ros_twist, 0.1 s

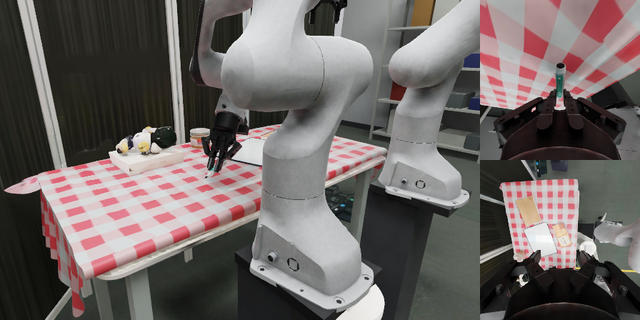R 340 -260 469, 4 -1 -100, -100 2 -4, 85. L 375 157 63, -23 53 -82, -90 -44 -3, 14. Camera -323 641 378, 72 -60 -33, -64 -77 0

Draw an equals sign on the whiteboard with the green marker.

right_twist: {linear: {x: 0.000, y: 0.000, z: 0.000}, angular: {x: 0.00, y: 0.00, z: 0.00}}
right_gripper: {position: 0.085}
left_twist: {linear: {x: -0.019, y: 0.038, z: -0.065}, angular: {x: 0.27, y: 0.19, z: -0.34}}
left_gripper: {position: 0.001}
